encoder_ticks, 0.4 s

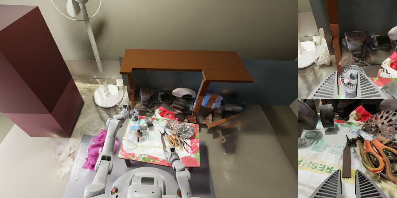R joints -73 -9 -5 -135 2 -61 8, 497 -152 40, 74 20 -64, 26 -97 0, 32. L joints 15 11 9 -92 -21 73 5, 779 181 198, 77 -13 -63, -16 -99 0, 44. Camera -87 -20 1337, 66 3 -75, 4 -100 0
1222,1940,1990,515,2070,1357,2136,32,2221,2172,2150,1001,1811,2881,2106,44

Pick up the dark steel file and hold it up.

1222,1940,1988,516,2071,1360,2137,32,2221,2181,2155,1002,1794,2877,2118,45
